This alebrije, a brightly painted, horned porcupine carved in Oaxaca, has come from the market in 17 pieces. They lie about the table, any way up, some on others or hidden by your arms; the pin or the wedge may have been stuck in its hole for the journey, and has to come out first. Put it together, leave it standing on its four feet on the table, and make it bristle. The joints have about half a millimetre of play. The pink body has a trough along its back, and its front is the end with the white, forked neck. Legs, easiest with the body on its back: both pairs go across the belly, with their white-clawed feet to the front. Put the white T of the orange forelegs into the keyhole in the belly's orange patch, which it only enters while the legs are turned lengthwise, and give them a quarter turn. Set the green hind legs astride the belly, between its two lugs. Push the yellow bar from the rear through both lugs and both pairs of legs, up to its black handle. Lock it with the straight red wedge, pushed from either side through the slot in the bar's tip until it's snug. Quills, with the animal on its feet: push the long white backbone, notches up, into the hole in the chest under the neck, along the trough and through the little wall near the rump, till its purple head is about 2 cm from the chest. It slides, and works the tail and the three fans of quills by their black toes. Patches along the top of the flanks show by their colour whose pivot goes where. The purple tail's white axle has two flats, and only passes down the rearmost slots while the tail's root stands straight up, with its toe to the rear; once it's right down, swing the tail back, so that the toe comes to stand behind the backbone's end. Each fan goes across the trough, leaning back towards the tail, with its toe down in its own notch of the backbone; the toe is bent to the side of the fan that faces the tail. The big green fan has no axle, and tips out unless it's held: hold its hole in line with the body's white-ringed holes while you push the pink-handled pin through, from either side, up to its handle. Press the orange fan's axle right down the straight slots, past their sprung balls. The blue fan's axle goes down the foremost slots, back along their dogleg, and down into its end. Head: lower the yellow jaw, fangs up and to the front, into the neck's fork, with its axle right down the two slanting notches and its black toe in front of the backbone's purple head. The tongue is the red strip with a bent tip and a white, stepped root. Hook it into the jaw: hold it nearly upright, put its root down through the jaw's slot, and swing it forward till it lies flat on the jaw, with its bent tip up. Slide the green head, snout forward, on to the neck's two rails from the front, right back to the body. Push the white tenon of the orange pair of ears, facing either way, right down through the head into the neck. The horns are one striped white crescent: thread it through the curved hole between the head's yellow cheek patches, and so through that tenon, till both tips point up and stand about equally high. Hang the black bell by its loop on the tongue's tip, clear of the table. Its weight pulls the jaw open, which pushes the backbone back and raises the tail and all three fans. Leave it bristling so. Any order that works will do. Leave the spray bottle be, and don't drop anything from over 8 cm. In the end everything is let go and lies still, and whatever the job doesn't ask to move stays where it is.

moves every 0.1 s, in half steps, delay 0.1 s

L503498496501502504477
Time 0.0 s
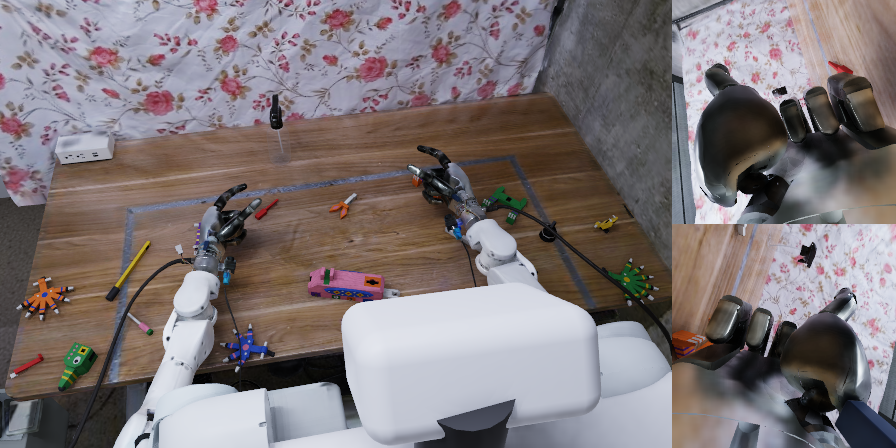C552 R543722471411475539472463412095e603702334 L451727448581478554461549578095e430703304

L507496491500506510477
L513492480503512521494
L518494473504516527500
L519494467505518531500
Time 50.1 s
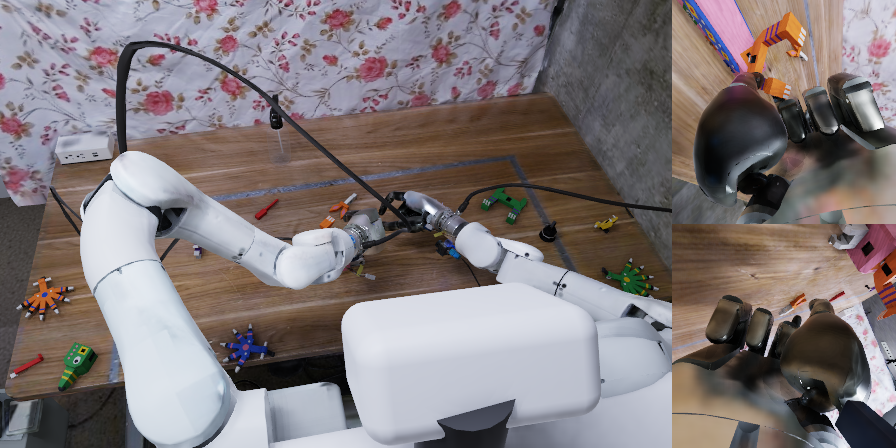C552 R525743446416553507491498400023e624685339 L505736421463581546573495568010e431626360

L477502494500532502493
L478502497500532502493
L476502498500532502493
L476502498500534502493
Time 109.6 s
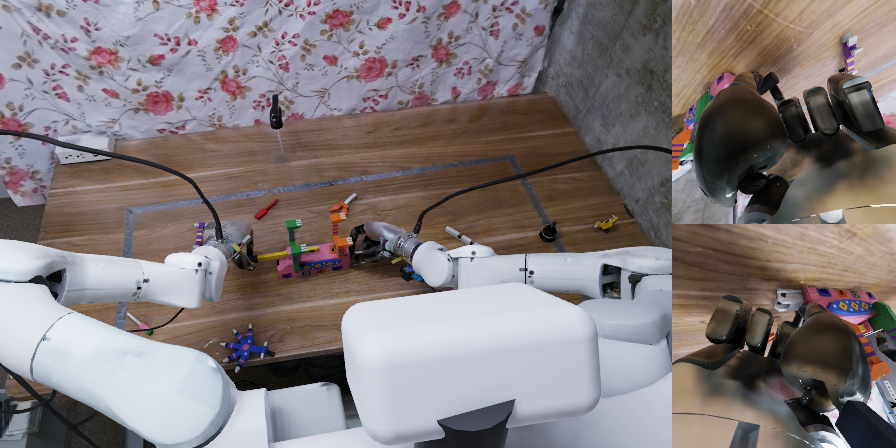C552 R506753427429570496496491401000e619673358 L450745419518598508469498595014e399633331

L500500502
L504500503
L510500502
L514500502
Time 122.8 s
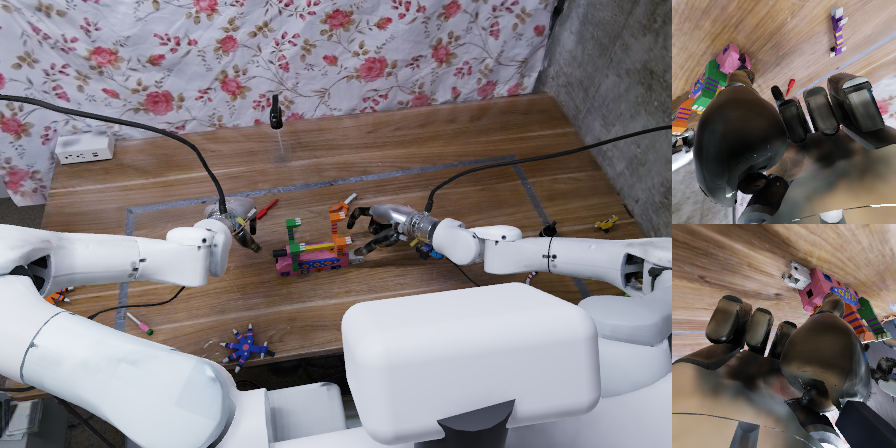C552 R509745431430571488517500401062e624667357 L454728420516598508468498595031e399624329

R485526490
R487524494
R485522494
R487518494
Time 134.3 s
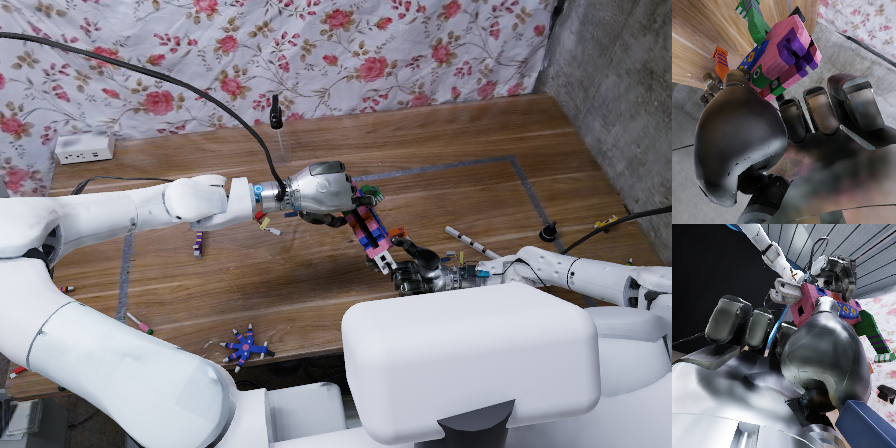C552 R522709399440420510578445530041e624676350 L506695412541582540580446528042e402622335

L503502496500502500461
L503502496
hold
hold
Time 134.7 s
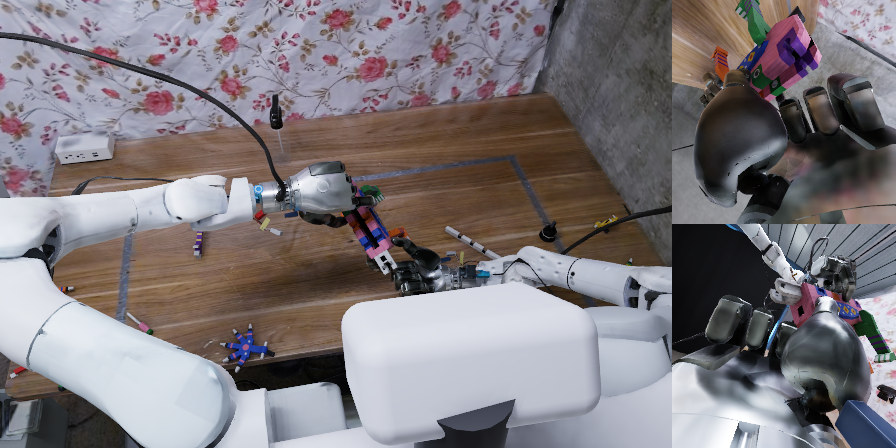C552 R522709399440420510578445530041e624676350 L506695412541582540580446528042e403622335

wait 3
R500500500500498500526
R500500500500498500526
R498500500500500500520
R500506500 L499496504
R502506500 L499496504
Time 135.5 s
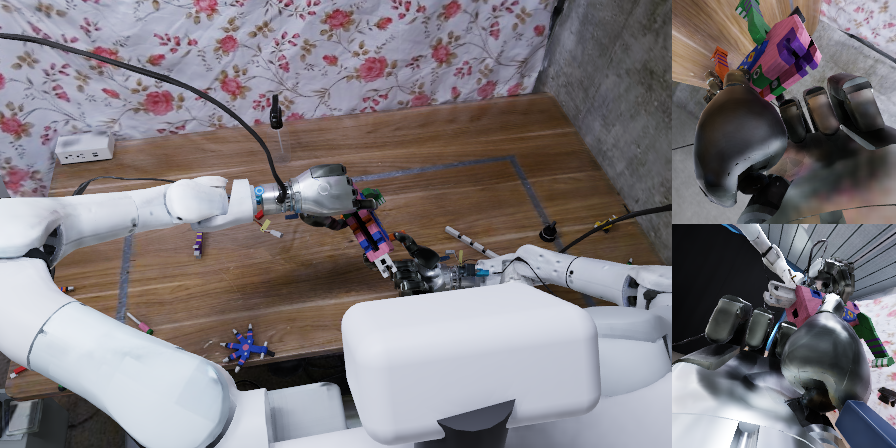C552 R521708399441420509578446531060e624676350 L507696411541582539580447527042e403622335

R502508500 L499496504
R502508500 L499496504
R502508500 L499496504
R502508500 L499496504
R502508500 L499496504
R502506500 L497498504
R502504500 L498498502
hold
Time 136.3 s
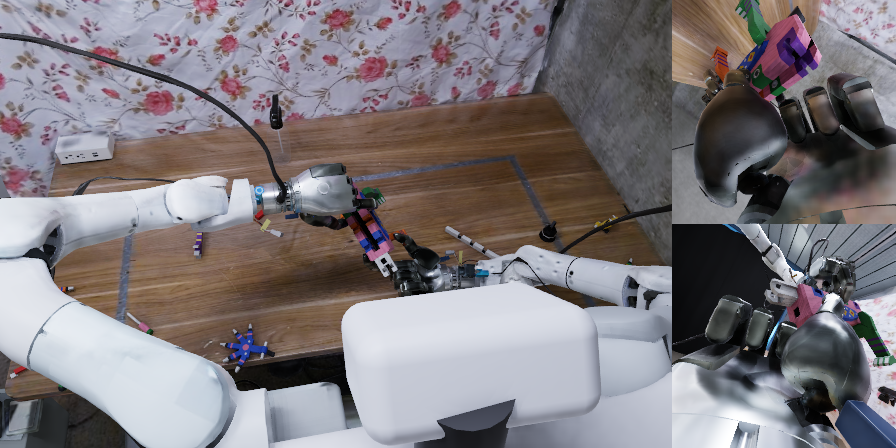C552 R521708399441420509578446530060e624676350 L507695411541582539580447528042e402622335

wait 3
R504506499 L495498503498494500490
R510512498 L493498503494490499490
R527514498 L485500504488480498490
R539514498 L479502505484472496490
R538506502 L475504504483470495490
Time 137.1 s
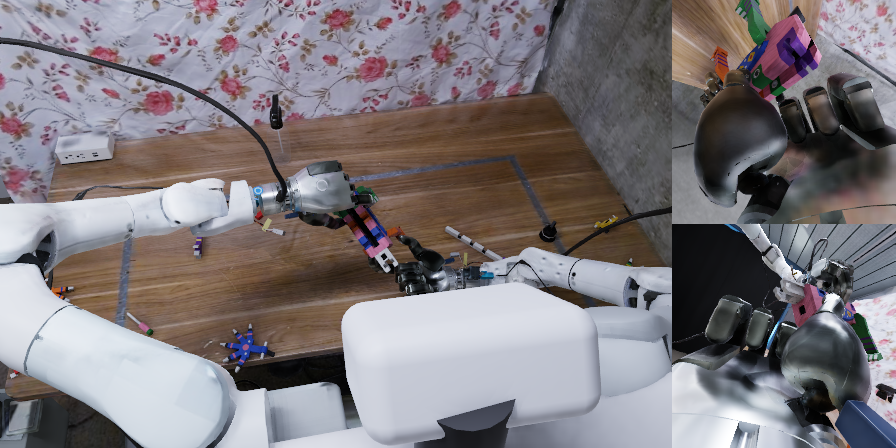C552 R525710399441420509578445530060e624676350 L505696413538584538576448539042e401622332

R534498503 L475506502481468495490
R518494503 L475508504481468495490
R506496501 L475512502481468495490
L473516504481468495490
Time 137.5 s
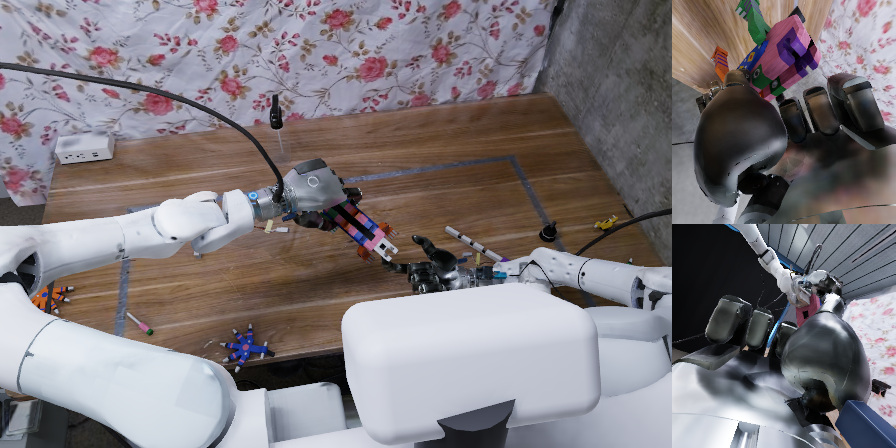C552 R531711400440420510578445530060e626675349 L499698414532588534562453563042e397624326

L475516502481468495490
L475520502481468495490
L478524499481468495490
L478528499481468495490
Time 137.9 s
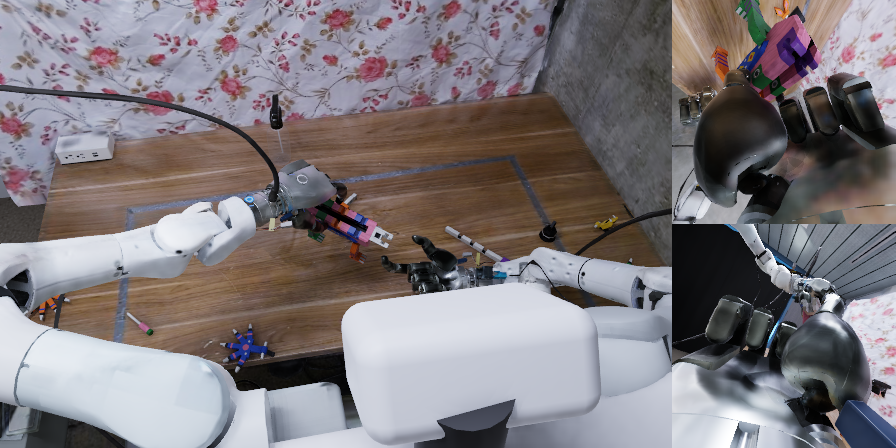C552 R531711400440420510578445530060e626675349 L493701416527592529543461582042e395626322

L480528499479468495490
L482530501479468495490
Re499508494 L484528501481470495490
Re499510494 L486532500481470495490
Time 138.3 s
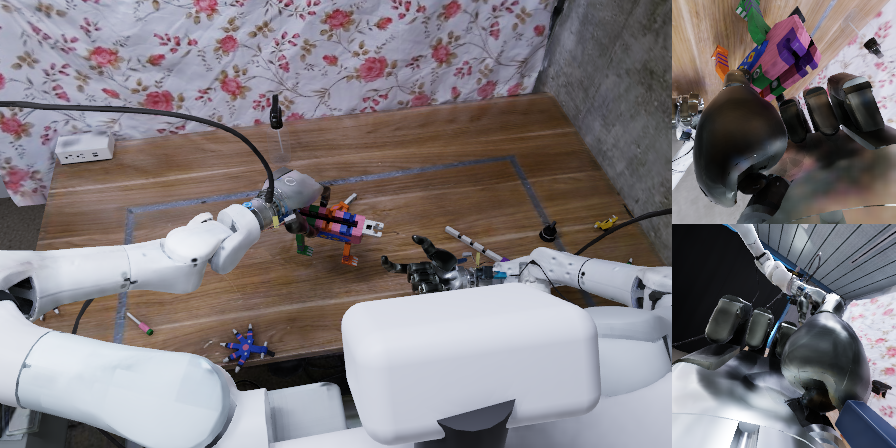C552 R531710399440420509578445531060e626675349 L487706417524595521519474594042e395628322

L486536500481470495490
L486538500481470495490
L486540502483472495490
L490542502483474495490
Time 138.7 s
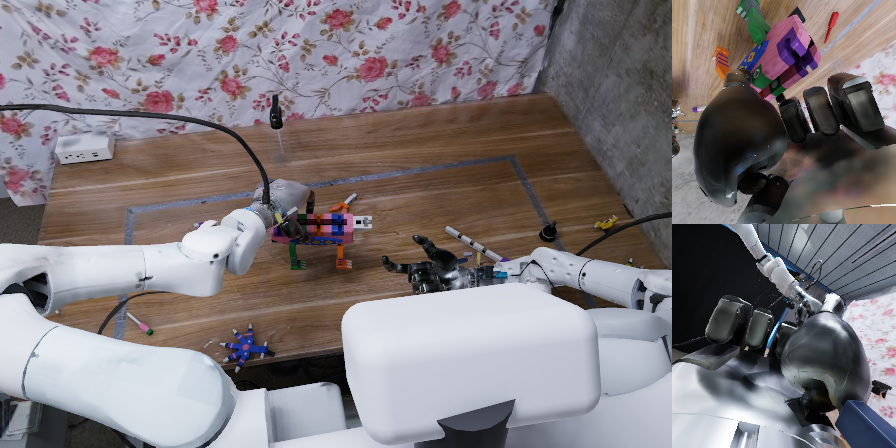C552 R531710399441420509578445530060e626676348 L482714418524596513495487599042e397631327

L492542501484476496490
L496530501490484498490
L502528500494492499490
L504524503
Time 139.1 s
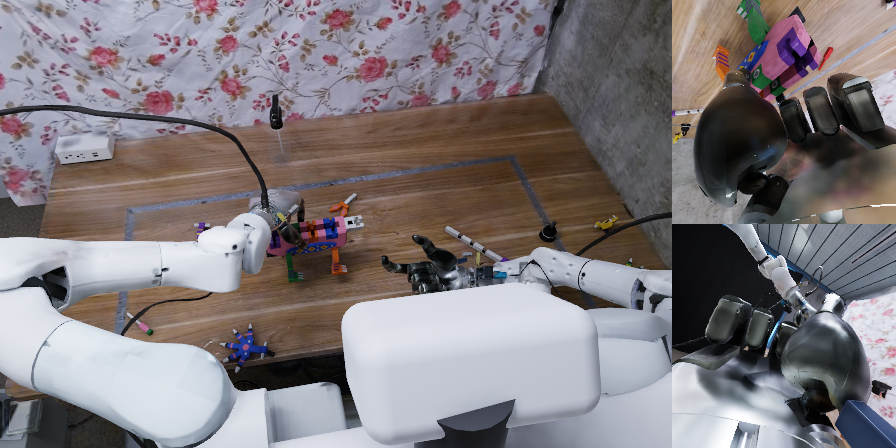C552 R531710400441420509578445530060e626676348 L479720418524597508480497598042e399634331

L502524502498498498490
L502520500496496497490
L504516499
L506510501
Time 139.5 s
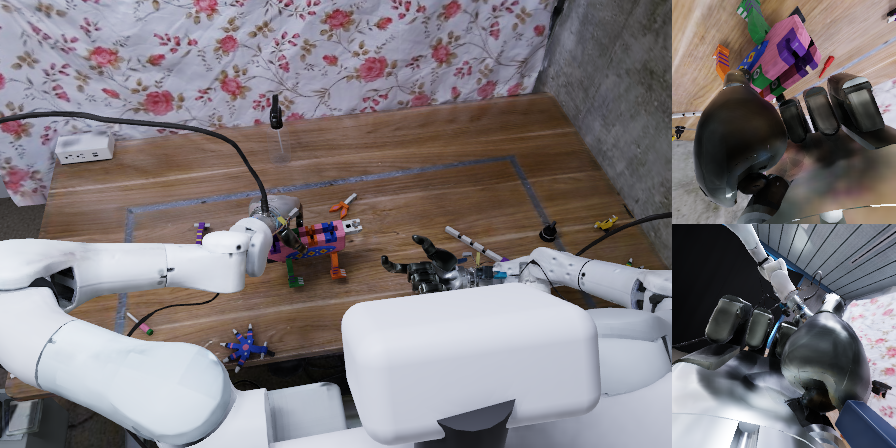C552 R531710400441420509578445530060e626676348 L479725418525597507477499597042e400636333

L504512503
L504514501
L506512501
L506508499
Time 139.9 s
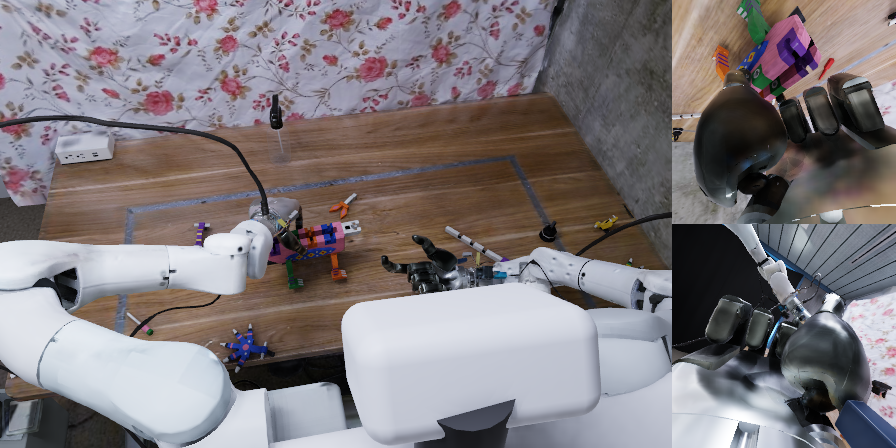C552 R531710400441420509578445530060e626676348 L478727418525597507476499597042e401638333

L506504499
L506500499
L506500499
L506500499
L506500499
L506500499
L504500499
L504500501
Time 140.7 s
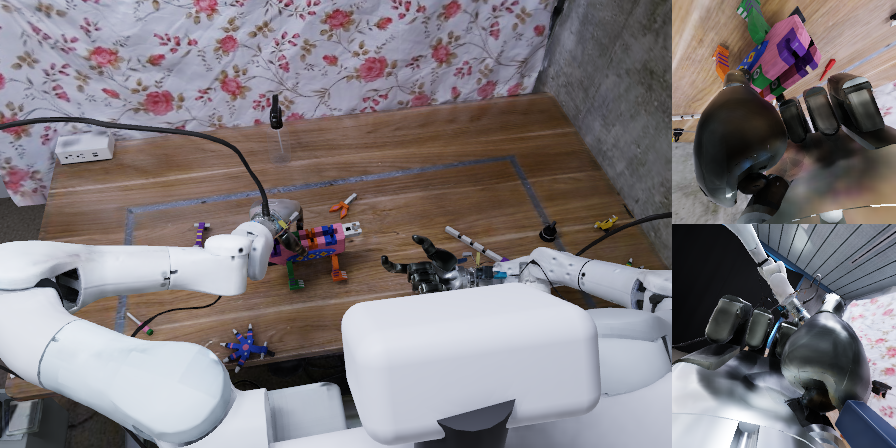C552 R531710400441420509578445530060e626676348 L479727418525597507476499597042e401638333

hold
hold
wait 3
L498504500500498500490
L498506500
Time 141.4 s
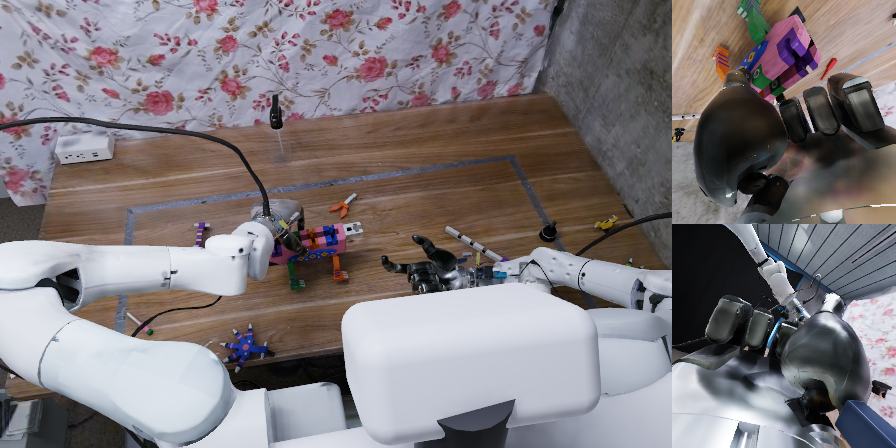C552 R531710400441420509578445530060e626676348 L479728418525597507477499597042e401638334

L496510501
L493512503498498502490
L493512503
L494512501
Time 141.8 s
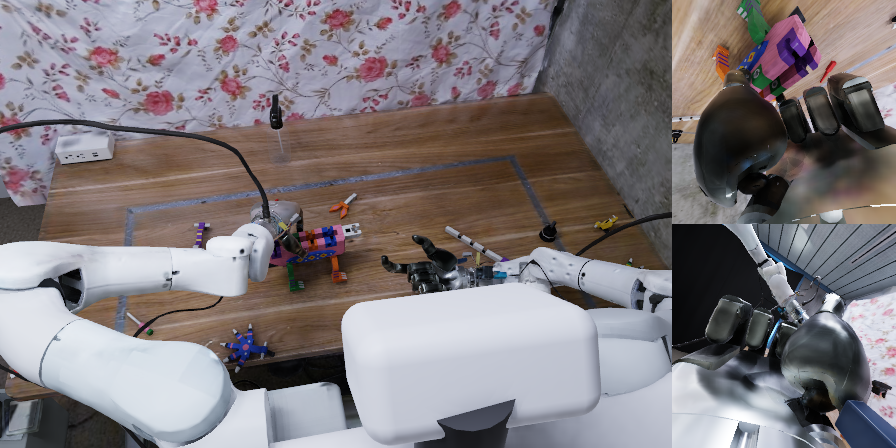C552 R531710400441420509578445530060e626676348 L478729418525597506476500597042e401639334

L494514501
L496516499
L498514498
L500512498
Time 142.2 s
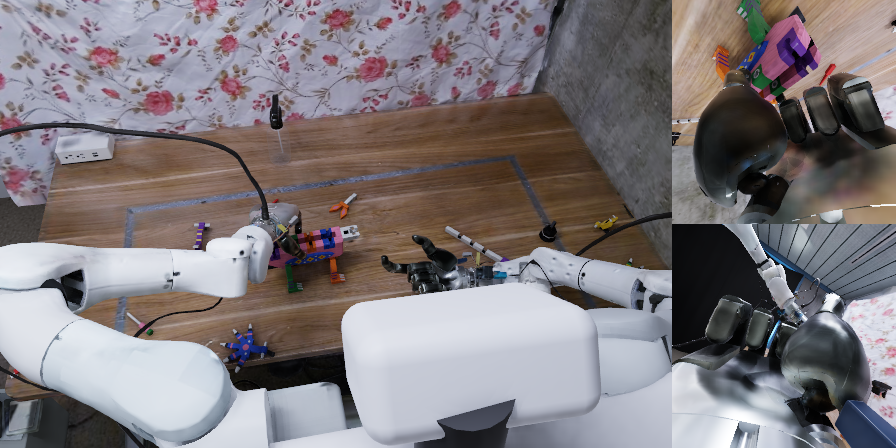C552 R531710400441420509578445530060e626676348 L478732419524597506475500597042e402640334

L500506498
hold
L498504498
L498504498
L498504498
L498504498
L498504498
hold
L498502498500498502524
L498502498500498502524
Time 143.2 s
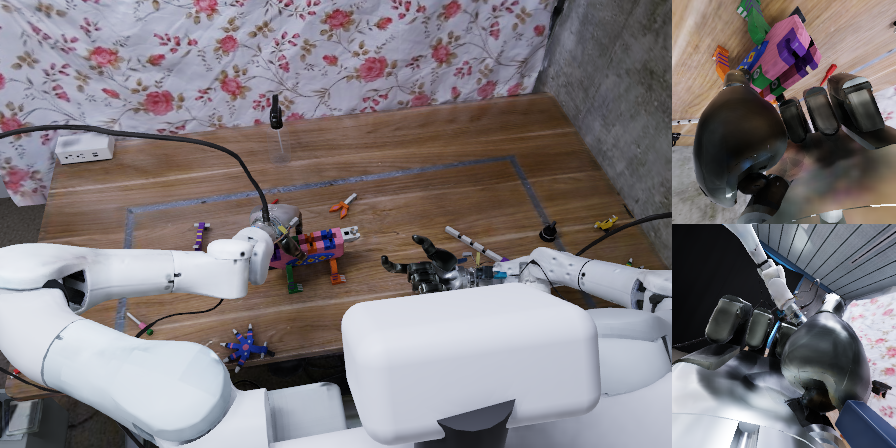C552 R531710400441420509578445530060e626676348 L478732419524597507475500597042e402640334

L500502498498500500518
hold
hold
hold
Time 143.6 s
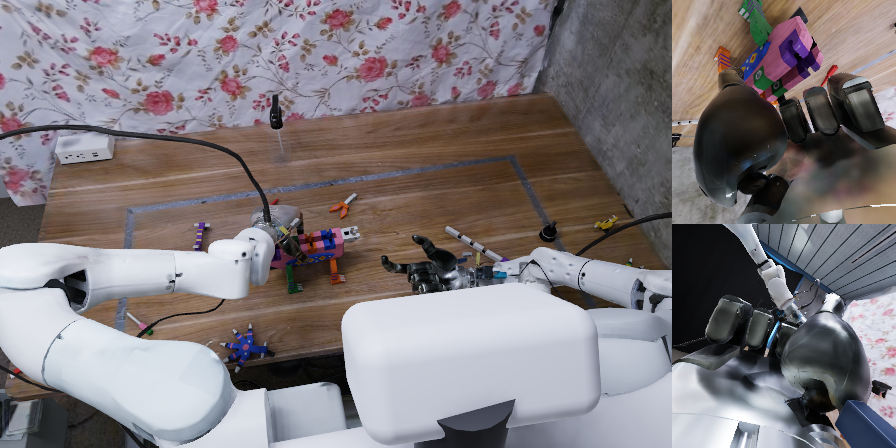C552 R531710400441420509578445530060e626676348 L478733419524597506476500597059e402641335

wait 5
L498492500
L496486499
L489464508502496500500
L481446515502494500500
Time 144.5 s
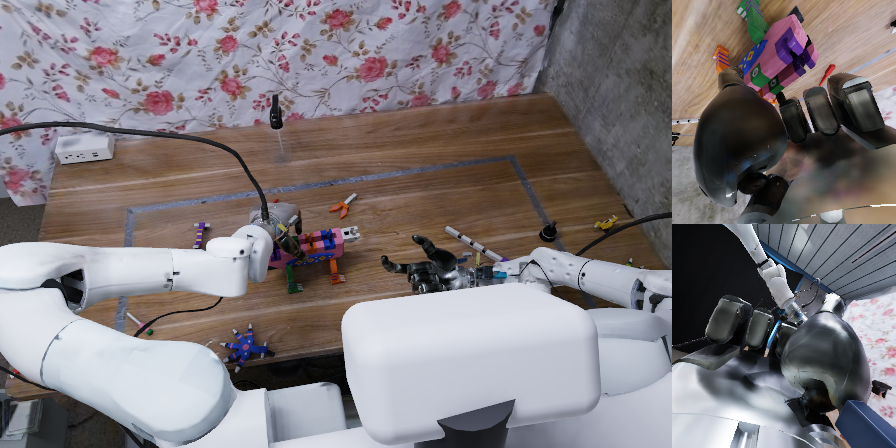C552 R531710400441420509578445530060e626676348 L477731419524597506475501597059e401639334

L475444541502488498460
L473450559505482497460
L470460560504482499484
L477478559504482499500
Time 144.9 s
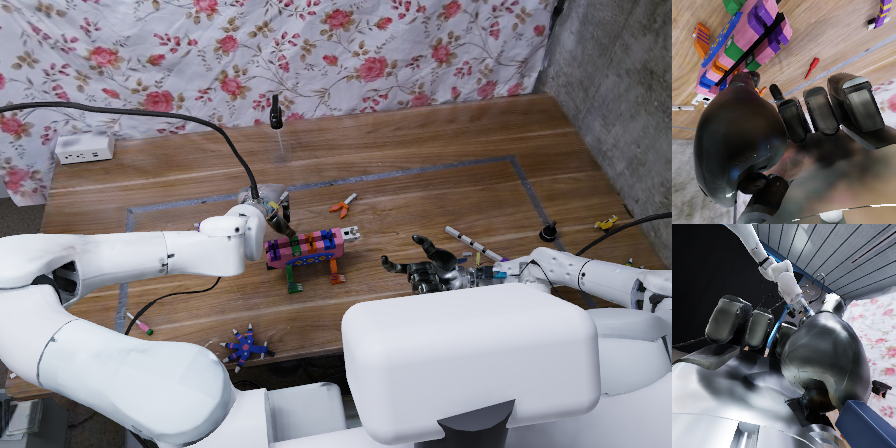C552 R531710400441420509578445530060e626676348 L472721426525596509466500594019e401636334

L474492565502478498500
L473498567502478498500
L476508565502478498500
L476518563501478496500
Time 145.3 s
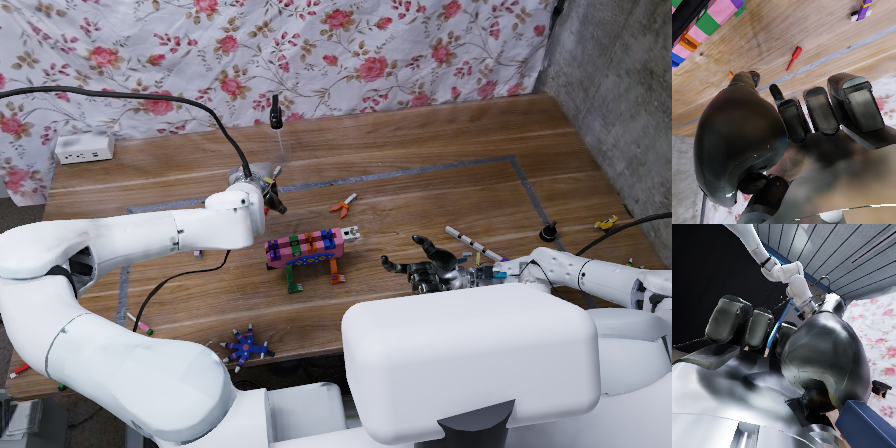C552 R531710400441420509578445530060e626676348 L466719439524596515452499587019e405638340

L476526563501478496500
L486520536500488498500
L489528533500488500500
L483538546500484498500
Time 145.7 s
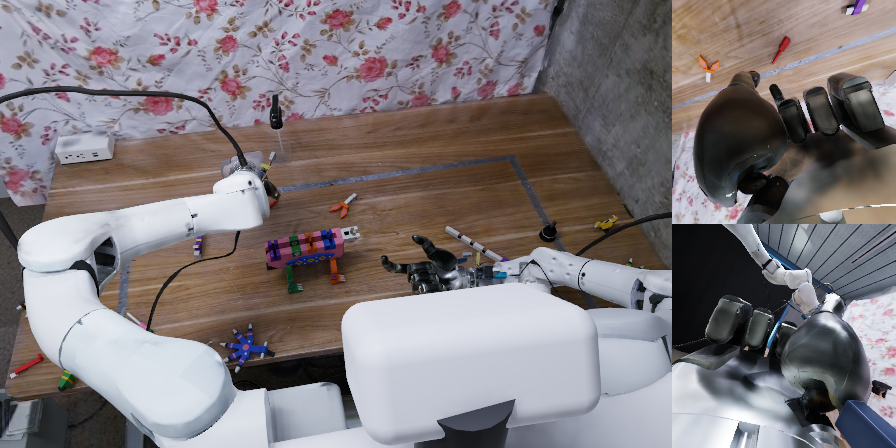C552 R531710400441420509578445530060e626676348 L461722450524595519441499581019e410642345

L479542555500482498500
L493532531500490498500
L498532524500492498500
L496536526500490498500
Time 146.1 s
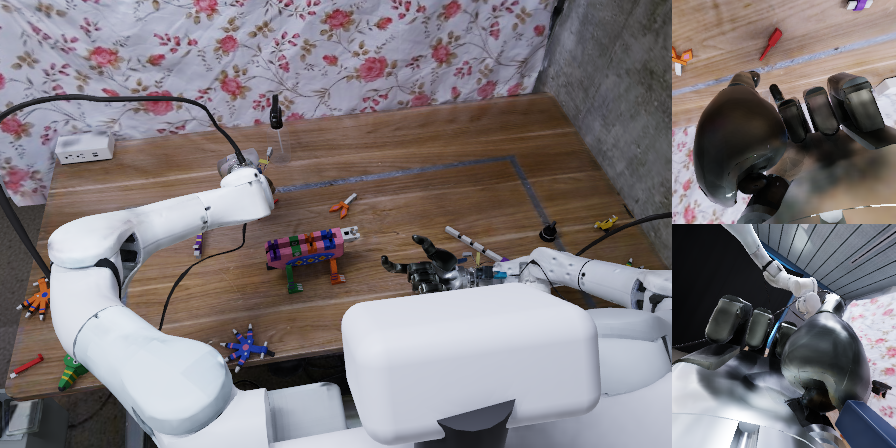C552 R531710400441420509578445530060e626676348 L457727459523595522433499574019e416647349

L492536525500490498500
L499532520498494498500
L500526516498494498500
L500518512
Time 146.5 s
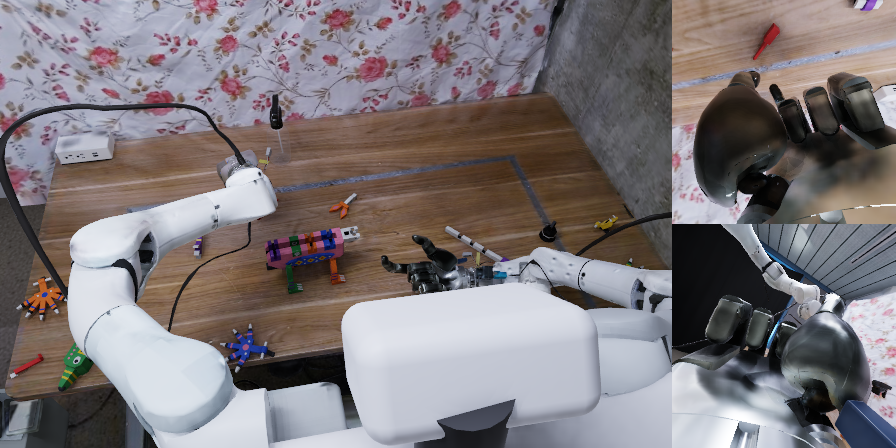C552 R531710400441420509578445530060e626676348 L454733464523594524428500570019e420651352

L503516509
L501516506500498500500
L499516506
L501518506500496500500
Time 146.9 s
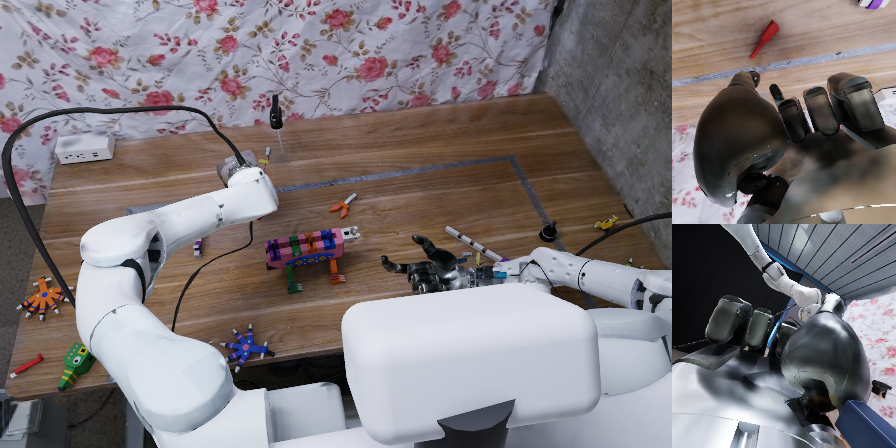C552 R531710400441420509578445530060e626676348 L454735466523594524427500568019e423653353

L501516508
L503514505
L504508501
L504504499
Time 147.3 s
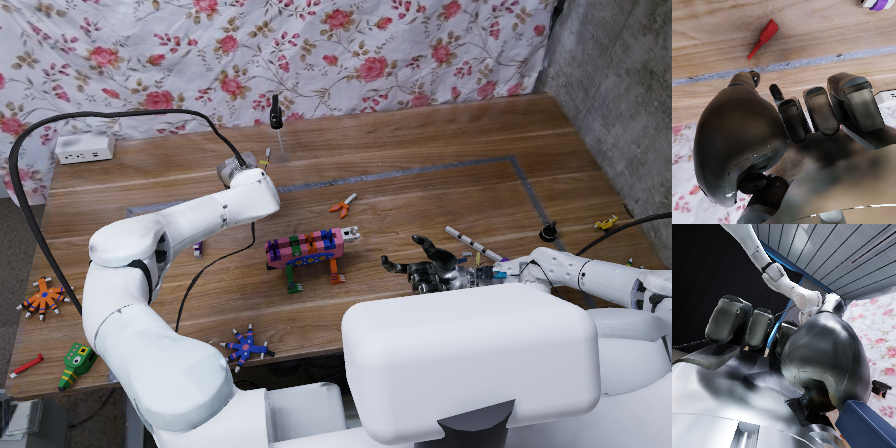C552 R531710400441420509578445530060e626676348 L453737467522594525426500567019e424654354

L505504497
L505504497
L504504499
L504504499
L504504499
L504504499
L502504498
L502504498
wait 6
L502510502
L501522504500498500500
L503548507500496500500
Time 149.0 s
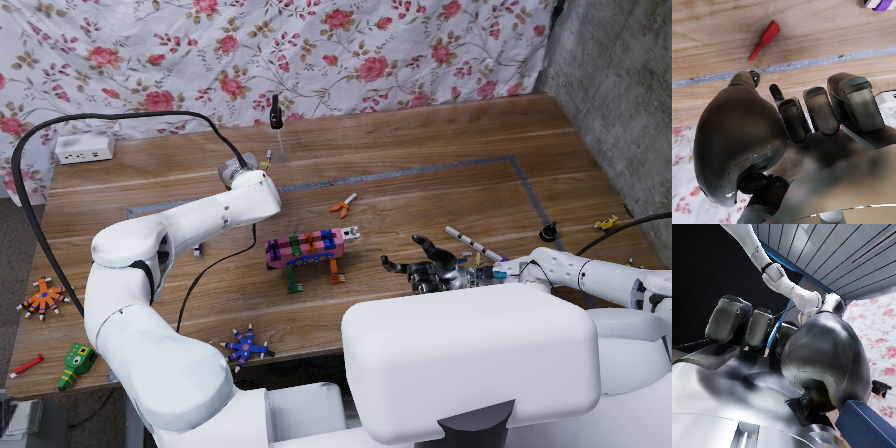C552 R531710400441420509578445530061e626676348 L454739467522594525426500567019e426656354

L507566507500496498500
L508552501
L508546501498498500500
L505540509
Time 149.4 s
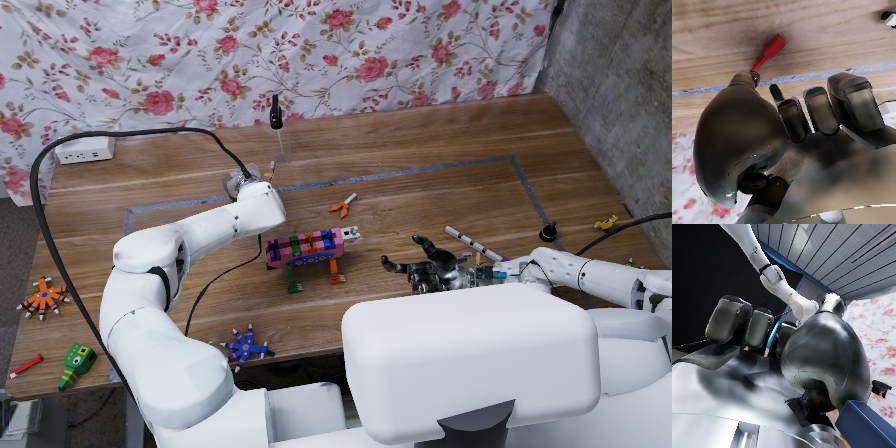C552 R531710400440420509578445530061e626676348 L454748469522594526424500565019e431661355

L509542505500498500500
L508530501
L506526501
L505522505
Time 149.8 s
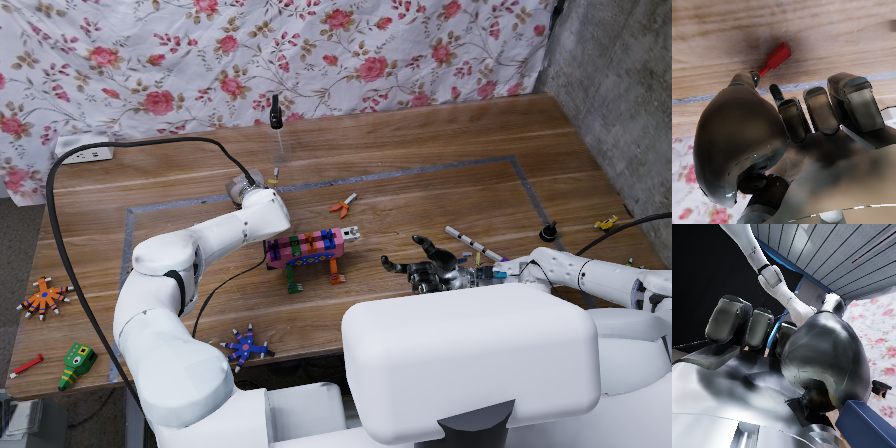C552 R531710400440420509578445530061e626676348 L455754470522594527424499564019e436665355

L506522503
L506518501
L506516501
L504516501
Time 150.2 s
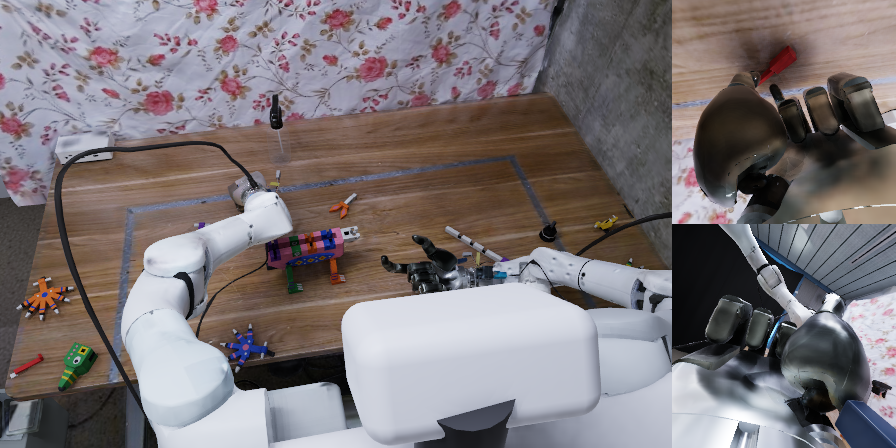C552 R531710400440420509578445530061e626676348 L456757471522594527423499564019e439667356

L504514501
L502510498
L502506498
L500506500500500500490
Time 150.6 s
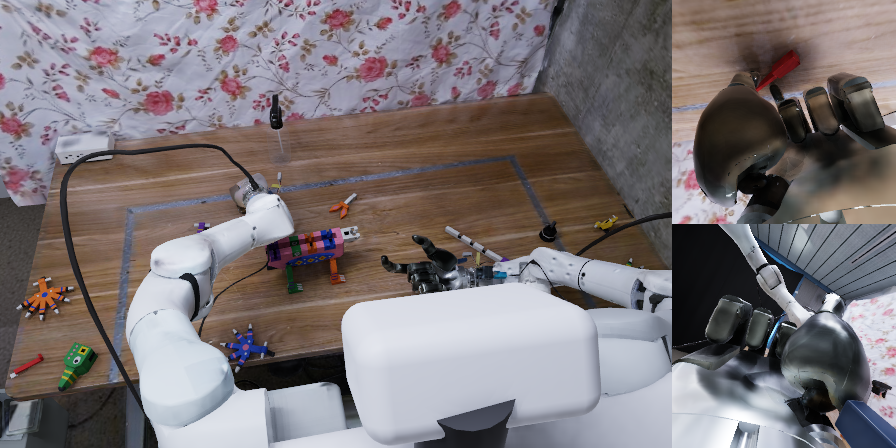C552 R531710400440420509578445530061e626676348 L456759472522594527423499564019e441668356

L500506500500500500490
L500506498500500500486
L500506498500500500491
L500504498
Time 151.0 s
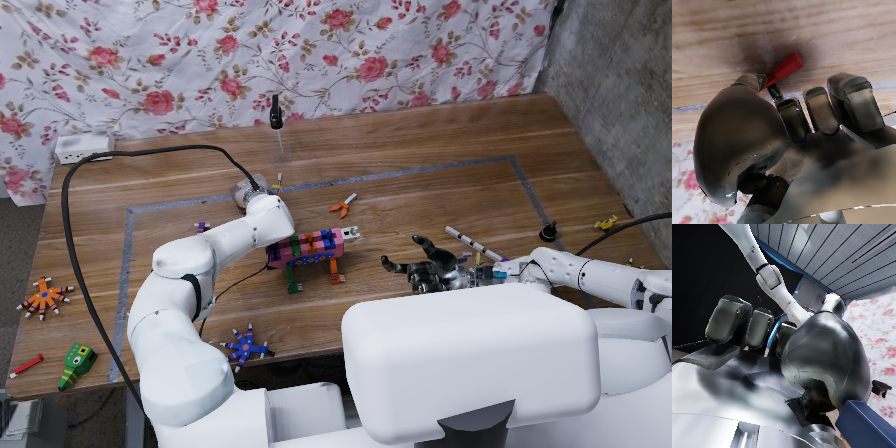C552 R531710400440420509578445530061e626676348 L456760472522594527423499564002e441668356

L501504496
L501504496
L501504496
L499504496
L499504496
L498504498
L498504498
L499504496
L499504496
L501504496
L499504496
L498504498
L498504498
L499504496
L499504496
L499504496
L499504496
L499504496
L499504496
L499504496
L498504498
L498504498
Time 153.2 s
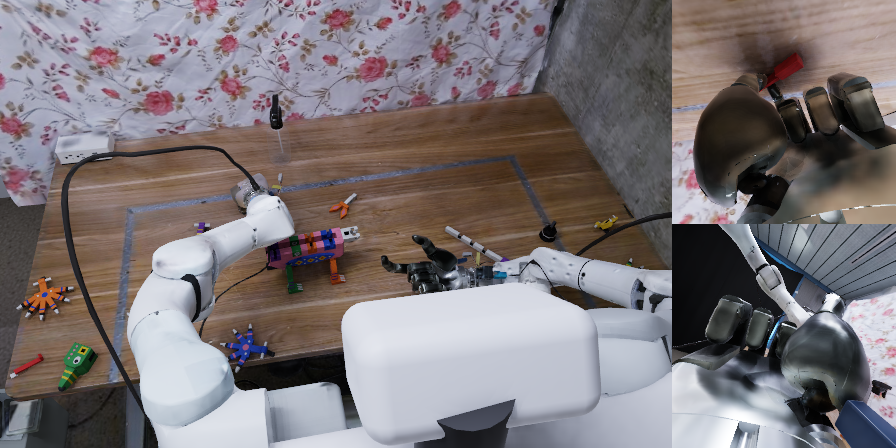C552 R531710400440420509578445530061e626676348 L457760472522594527424499565002e441668356

hold
L498504498
L498504498
L498504498
R499502504502504498468 L498494498
R499504506505508495468 L501486496
R502506510510518489488 L511460492499498492500
R504508515514524488500 L522436489500498484500
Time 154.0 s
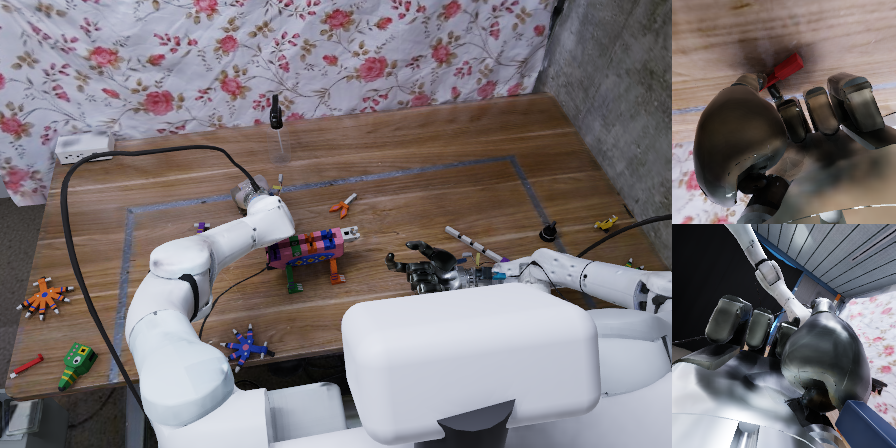C552 R530711401438422510578442525029e627675347 L457759470523594526423501564002e439667355

R503504507509516493500 L512440502504500490500
R499502504507514493500 L515444496504498486500
R500504510510518489500 L529444482503498478500
R502506510510518489500 L538440480504498476500
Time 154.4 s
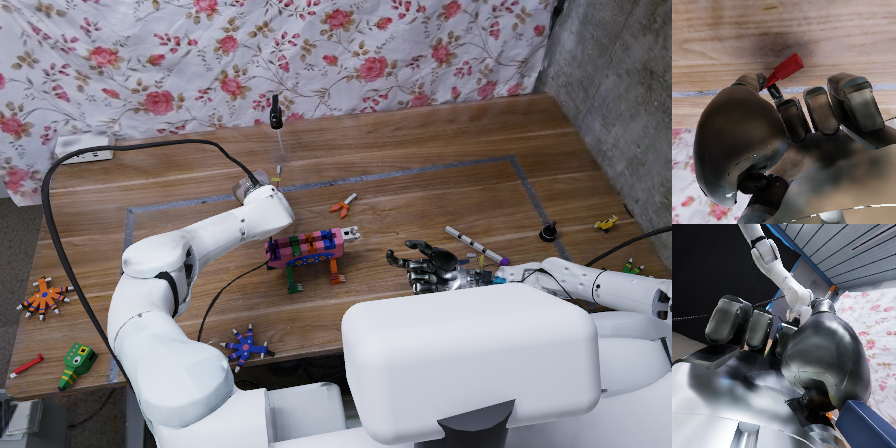C552 R530713403435426513576435511029e632673342 L463750467533591526423509563002e431664354

R500506510510518489500 L534444477504498476500
R500506510512520488500 L539446474502498472500
R500506510512520490500 L537450473502498474500
R500506510510520489500 L537450473502498474500
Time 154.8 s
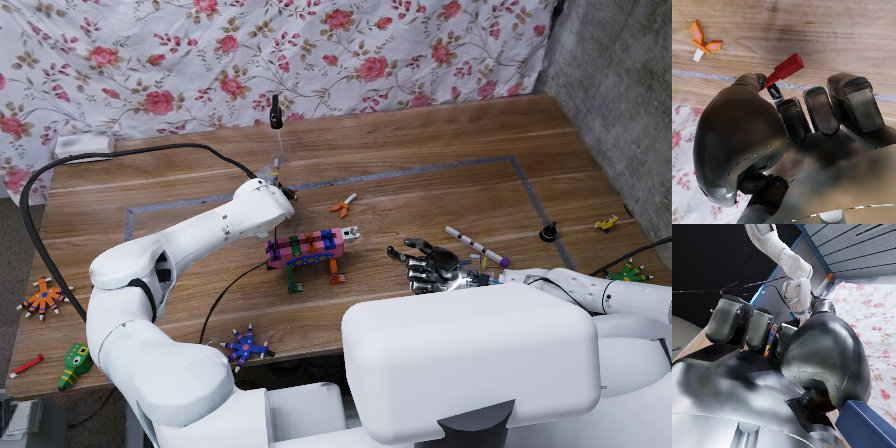C552 R530715406430430517570429495029e636670337 L471740462548583527425523563002e423662349

R500506510510522487500 L541450472502498472500
R501504508512520490500 L536454475504498474500
R499506508512518490500 L539454474504498474500
R498508510512520488500 L543456470502498472500
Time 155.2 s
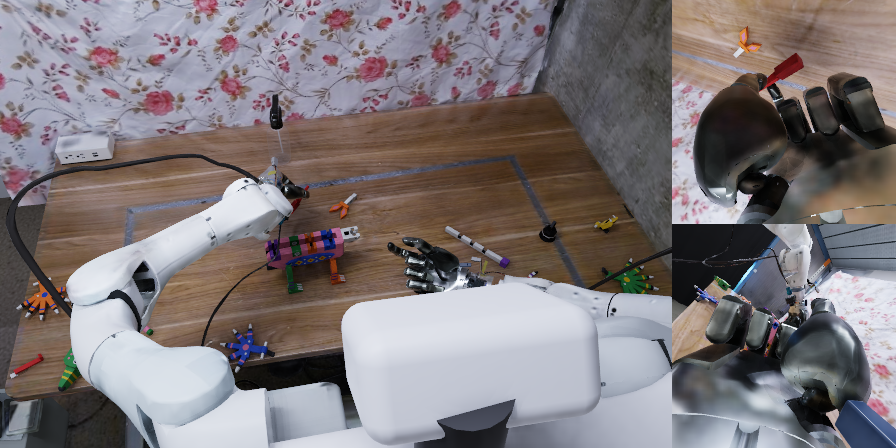C552 R530716408428434522562424479029e638668334 L480731456563572529430536562002e417663344

R500506510510520489500e506506477 L539458474502498474500
R501506508510520489500e504512476 L539460474502498474500e484522471
R500506510512522488500 L543458470502498472500e487526468
R497504508511518492500 L541466472502498474500
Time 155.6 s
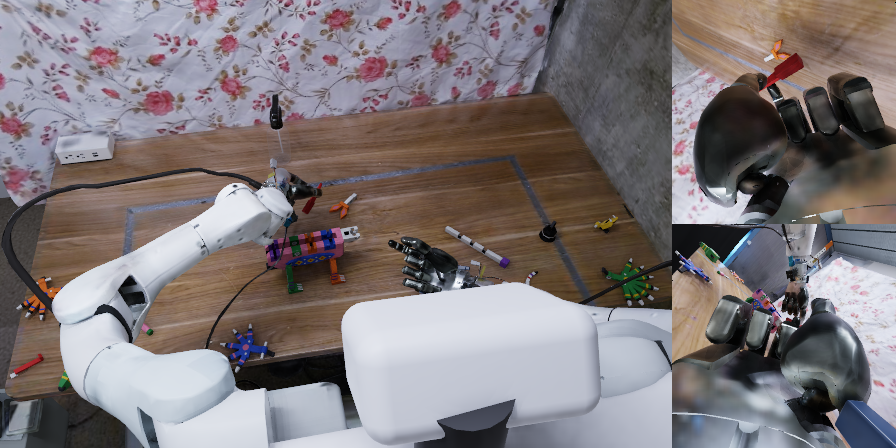C552 R530718411426439528551421465029e639670330 L489723450575559530437548561002e414666339

R497504508509518491500 L541470470502498474500
R498508512512522488500 L543462468503496470500
R497506508510518489500 L539466472502498474500
R495510505509518491500 L539470472502498474500
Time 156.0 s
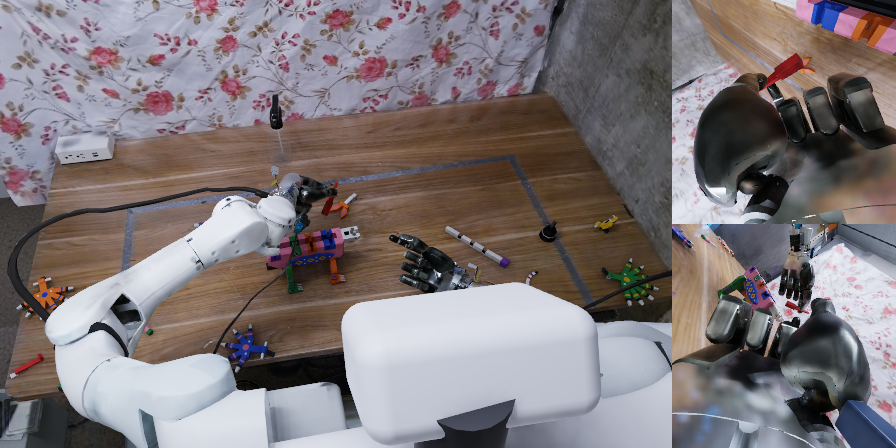C552 R530720414425443534538421451029e638673328 L498716444585543532447559561002e412670334

R498510510512522490500 L545466469503496470500
R497510508509518491500 L541472472502498476500
R499512508507518491500 L541476468500498476500
R500510510510520489500 L543470470500498472500
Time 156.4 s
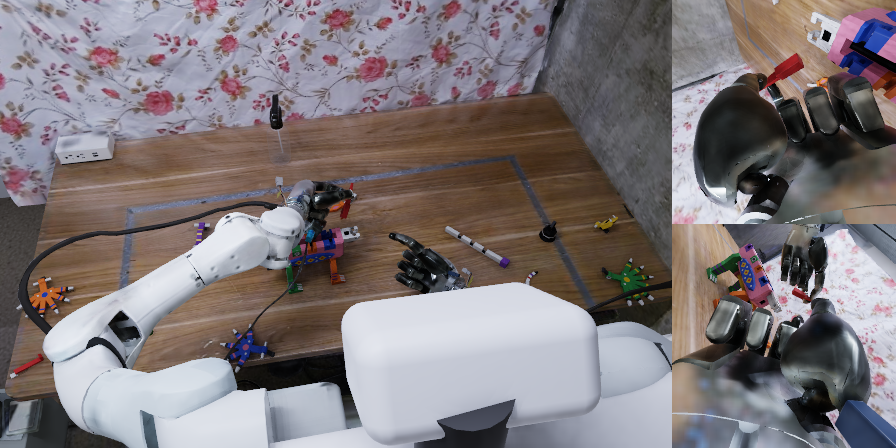C552 R530721416426446540525423441029e635678326 L506710438590527533458568560002e411674330

R497510506507516491500 L541474472502498474500
R497508504505510495500 L532484475501498478500
R500506502503506496500e492516489 L530486478501498482500
R502504502502504498500 L525486482500500484500
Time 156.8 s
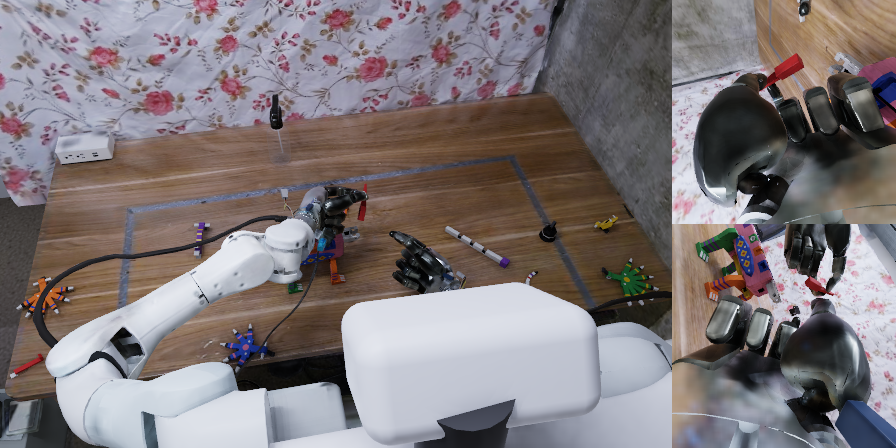C552 R529722417427448544515425435029e633683325 L514706432593511535469573560002e412678326

R502502502502504498500 L522486487500500486500
R501500504 L518488491502498490500e510520489
R502498502500504498500 L513490492501498492500e510518489
L513490492501500492500
